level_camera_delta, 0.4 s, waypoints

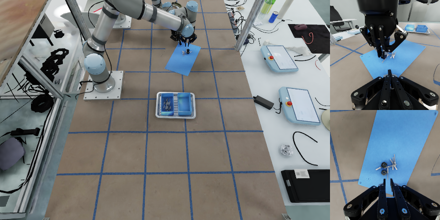R 175 950 1110, 0 100 0, -100 0 7, 19. L 127 977 1155, 36 56 -75, -90 0 -43, 0. Camera 993, 0 88 48, 100 0 0

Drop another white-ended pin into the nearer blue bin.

R499500505500500500499 L500502501500500501500
